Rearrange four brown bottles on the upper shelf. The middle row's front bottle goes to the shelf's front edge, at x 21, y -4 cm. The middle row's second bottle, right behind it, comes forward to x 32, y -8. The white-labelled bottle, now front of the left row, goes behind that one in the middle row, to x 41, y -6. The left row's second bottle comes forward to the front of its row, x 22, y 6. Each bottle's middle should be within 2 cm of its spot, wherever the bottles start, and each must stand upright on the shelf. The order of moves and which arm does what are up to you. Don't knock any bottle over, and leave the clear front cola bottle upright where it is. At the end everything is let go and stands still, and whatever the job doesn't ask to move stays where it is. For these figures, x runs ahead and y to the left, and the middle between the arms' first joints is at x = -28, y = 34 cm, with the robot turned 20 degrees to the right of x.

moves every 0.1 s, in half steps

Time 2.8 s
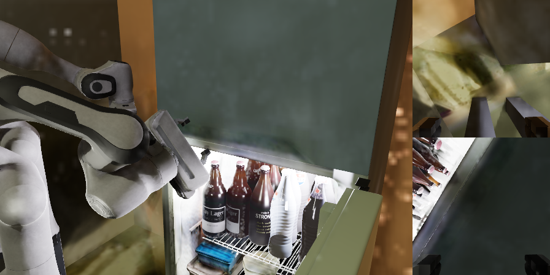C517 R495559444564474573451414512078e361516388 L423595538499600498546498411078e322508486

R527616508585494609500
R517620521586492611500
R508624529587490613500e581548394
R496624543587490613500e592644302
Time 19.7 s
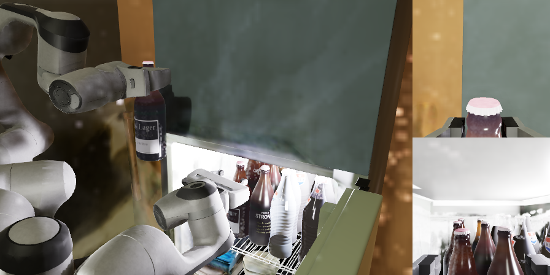C517 R521603488568494573574502432078e435591358 L462521478544492589590500456034e339502492

R529510585492484501500 L517480499503508501490
R521508554494488500500 L510480498502506499490
R514506522494494500500 L507482495
R506506504 L504486494
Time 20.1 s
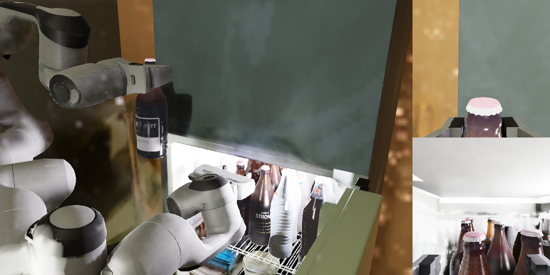C517 R525604498563496577577501437078e444591366 L463519478546493588589500453034e337503492

R501506497e500494500 L506492493
R498504496 L507498495
R497504497 L507502497
R497504499 L506502498
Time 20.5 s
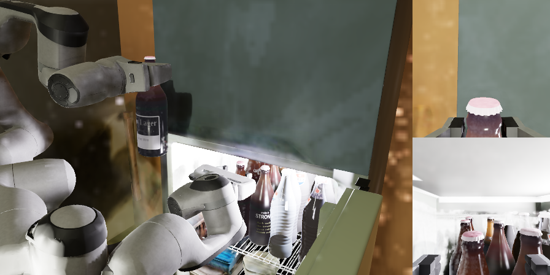C517 R525604498563496577578501437078e444591366 L463518478547491588588500453034e337503492

R497504499 L506504498
R497504499 L506504498
R499504498 L506504498
R499504498 L506504498
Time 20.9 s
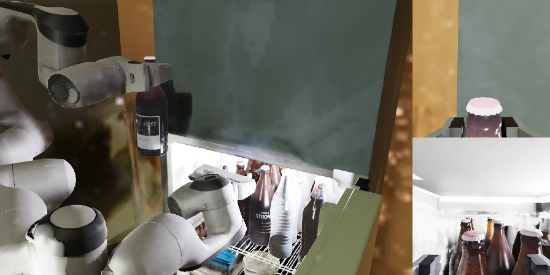C517 R525604498563496578578500437078e444591366 L463518478547491588588500453034e337503492

R499504498 L506504498
R499504498 L506504498
R499504498 L504502498
R499504498
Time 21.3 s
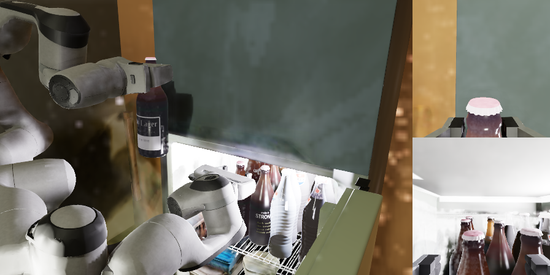C517 R525604498563497578578500437078e444591366 L463519478547492588588501453034e338502492

hold
hold
hold
hold
hold
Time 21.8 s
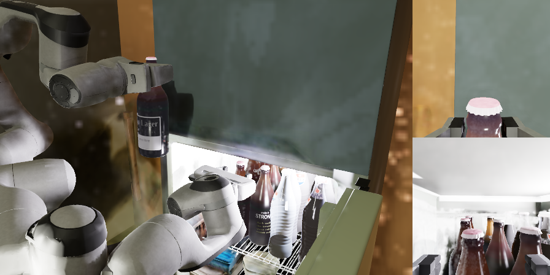C517 R525605498563497578578500437078e444591366 L464518477547492588588500453034e338502492

hold
hold
hold
hold
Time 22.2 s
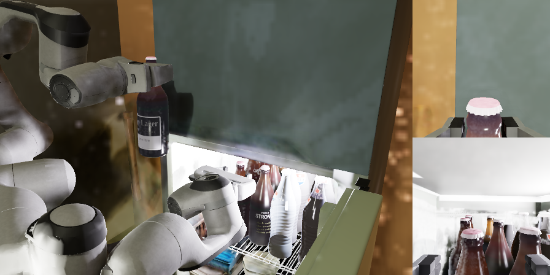C517 R525605498563497578578500437078e444590366 L464518478547492588588500453034e338502492

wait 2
R498500512501498502500
R500500520502496504500
R502504536502494510500
R507510552501492519500
R517512556502490521500
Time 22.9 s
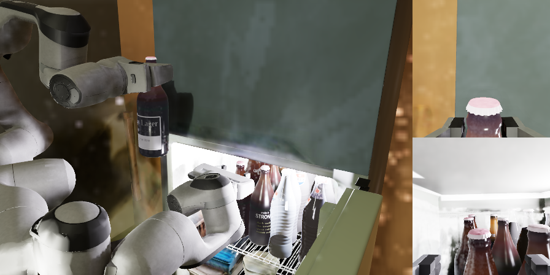C517 R524605501562500579579505438078e446590367 L464518478547492588588500453034e338502492

R525514555500490522500
R533510542501490517500
R537508532499492513500
R532506519499494509500
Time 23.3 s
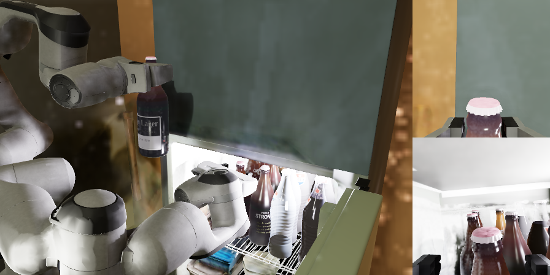C517 R527607507559504581580510441078e451588373 L464518478547491588588500453034e338502492

R522502510500496506500
R514500507502498506500
R509498505
R507498506
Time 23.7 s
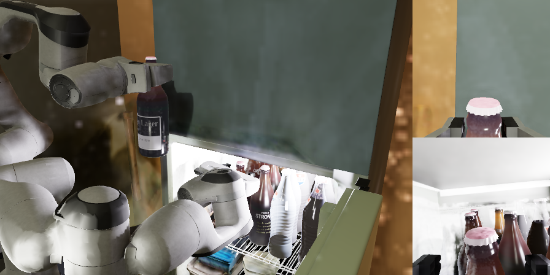C517 R528607507558505581581510442078e452587374 L464518478547491588588500453034e338502492

R507498506
R507498506
R507498506
R505498507
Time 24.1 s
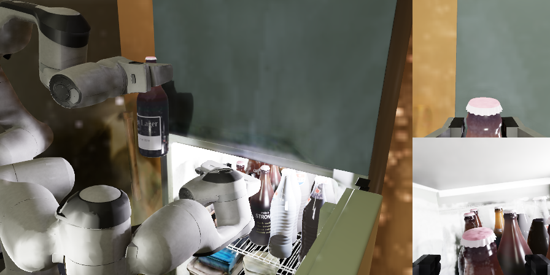C517 R529607507558505581581513442078e453587375 L464518478547491588588500453034e338502492

R502498504
hold
hold
hold
hold
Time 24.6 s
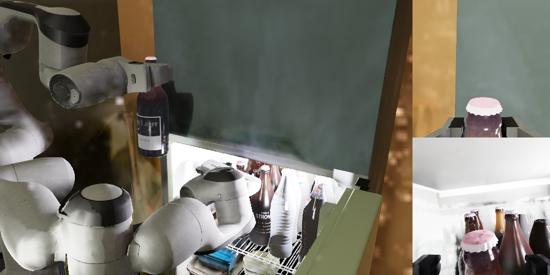C517 R529607508557505582581513442078e453586375 L464518478547491588588500453034e338502492

R499500498499500498460
R499500498499500498460
R499500498499500498460
R499500498499500498460
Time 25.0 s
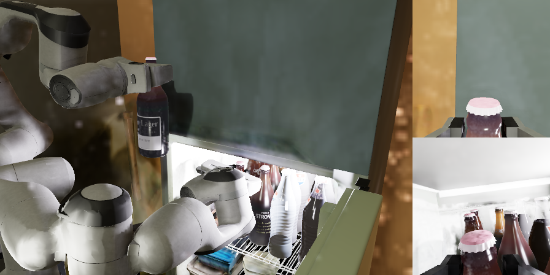C517 R529607508558505582581513442035e453586375 L464518478547491588588500453034e338502492

R499500498499500498466
R497500499499500498466
R497500499499500498466
R497476499506500493490
R497452499512500488490
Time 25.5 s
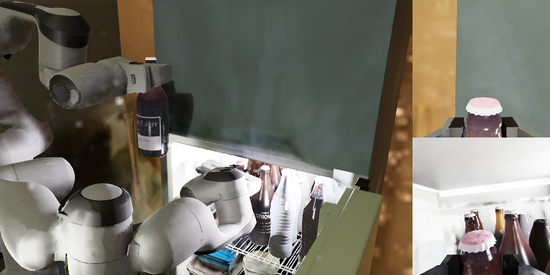C517 R529607508557505582581512443035e453586375 L463518478547491588588500453034e338502492

R499454498513500490490
R501454497512502493490
R501454497512502493490
R503454497513504495490
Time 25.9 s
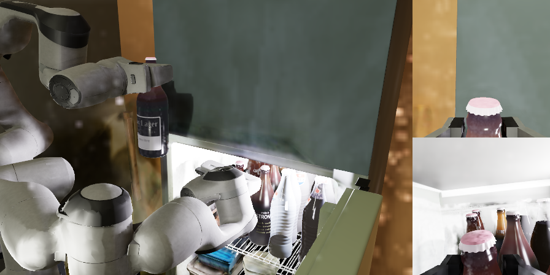C517 R529607508556504583582511444035e453586375 L463518478547491588588500453034e338502492

R503454497513504495490
R503454497513504495490
R504456498513504495490
R502458499513502495490
R500466500511502495490
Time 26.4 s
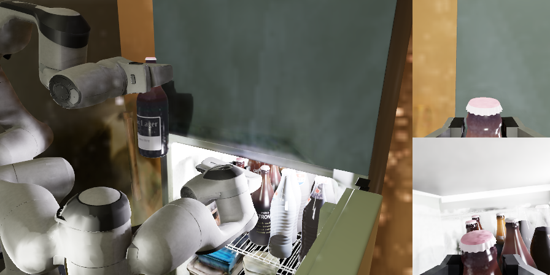C517 R529603508557501582582512443035e453588375 L463518478547491588588500453034e338502492

R498480501507502497490
R496496502
R495504504
R496506506
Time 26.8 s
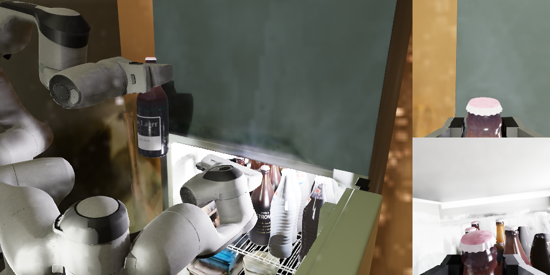C517 R529600507558497582581512443035e452591374 L463518478547491588588500453034e338502492

R496506506
R498504505
R490506508496498502490
R483506511497496503490
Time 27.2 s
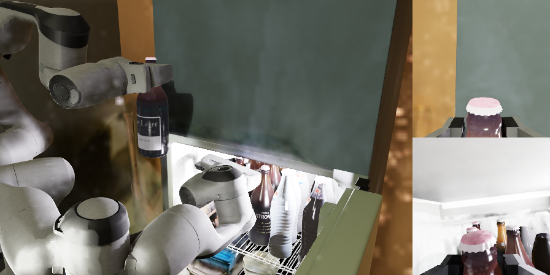C517 R529600508557497582581513443035e452592374 L463518478547491588588500453034e338502492

R468506518500492504490
R457506522502488506490
R450506525503482507490
R447508524505478511490
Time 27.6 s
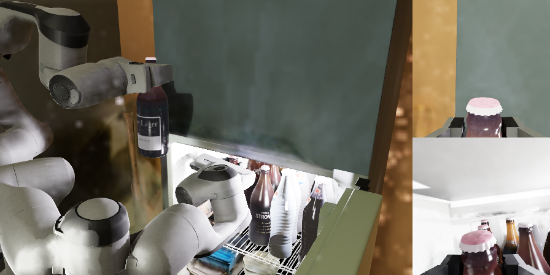C517 R523601511553497585584513448035e452593374 L463518478547491588588500453034e338502492

R456512519503472516490
R467514514502468521490
R479512511499466524490
R490510513498464527490
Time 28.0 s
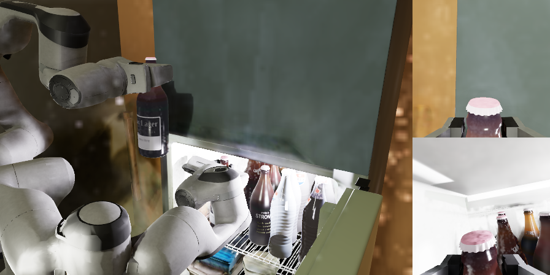C517 R515604512540501592590518461035e453594376 L463518478547491588588500453034e338502492

R503502523499466522490
R508498534499470518490
R517494551498474516490
R524494566497476514490
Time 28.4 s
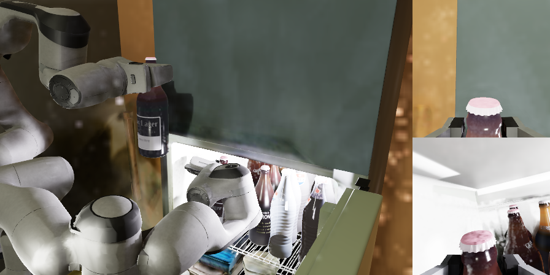C517 R515605515527505596594520472035e457594382 L463518478547491588588500453034e338502492

R528494577498480510490
R533494584499484507490
R531496578497490503490
R527498569498492501490
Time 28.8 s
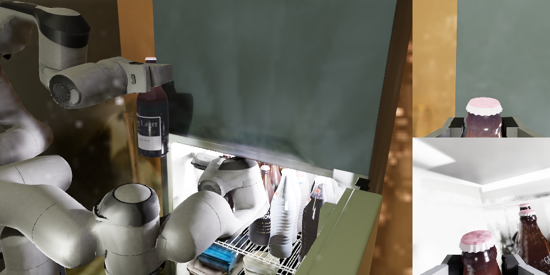C517 R518605526522507597596519478035e463594393 L464518478547491588588500453034e338502492

R522498552499494503490
R520496537499494503490
R516494522500496504490
R513492510500496504490
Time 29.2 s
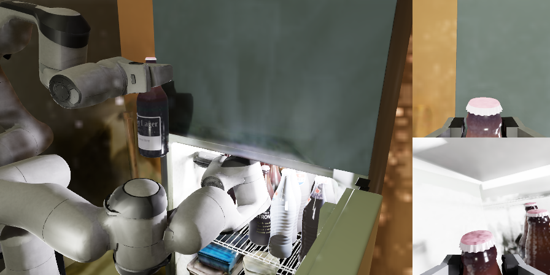C517 R519606532521507597596518478035e465594399 L464518478547491588588500453034e338502492

R510490502
R507488501
R507488501500494504490
R505488502500494504490
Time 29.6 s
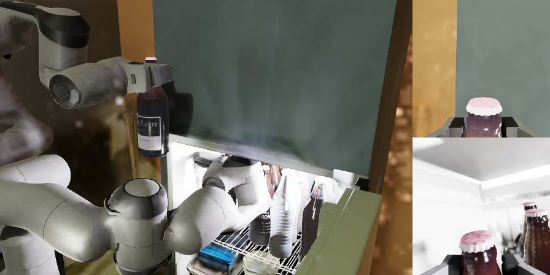C517 R520606532520507598596518479035e466594400 L464518478547491588588500453034e338502492

R506488504
R505492507
R501496508
R498498505
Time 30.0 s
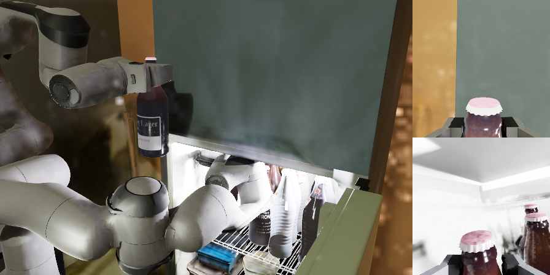C517 R521605532519507598596518480035e466594401 L463518478547491588588500453034e338502492

hold
hold
R500498496
R500498496
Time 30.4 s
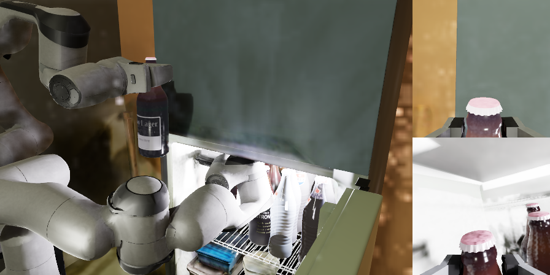C517 R520605533518507598596520480035e466594402 L463518478547491588588500453034e338502492

R500498496
R504506498
R505512502497502499490
R505524502
R503532503494500500490
R500542504494500500490
